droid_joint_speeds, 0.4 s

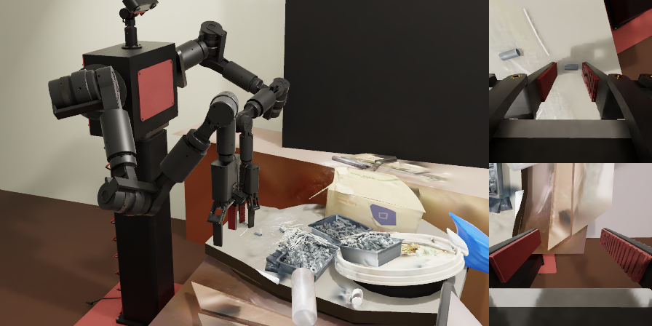R joints -71 62 126 -111 44 143 16, 433 -435 217, -2 1 -100, -1 -100 -1, 86. L joints 20 83 -8 -87 -67 78 19, 311 70 14, 0 0 -100, -86 51 0, 40. Camera 937 -1676 912, -32 88 -34, 94 34 0

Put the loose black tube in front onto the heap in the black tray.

[0.00, 0.00, 0.00, 0.00, 0.00, 0.00, 0.00, 0.00, -0.04, -0.02, -0.04, -0.05, -0.03, 0.06, -0.01, 0.84]
